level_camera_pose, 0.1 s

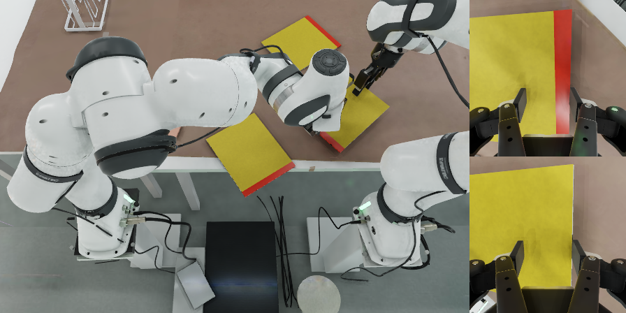R 373 866 643, -23 96 -16, 74 28 61, 55. L 249 886 529, 18 97 15, -76 23 -61, 55. Camera 926, -2 90 43, 100 2 0
R593716411477596484574528561055 L562722382518597515424523439055

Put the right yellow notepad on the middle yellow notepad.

R581715405477594474564535569055 L560715381523594525436534431055
